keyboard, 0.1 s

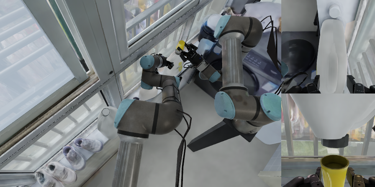R 271 866 762, -72 -28 63, -66 4 -75, 53. L 197 953 701, 54 67 51, -69 0 72, 56. Camera 1220, 0 90 43, 100 0 0

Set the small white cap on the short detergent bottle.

R> x40 L> x1
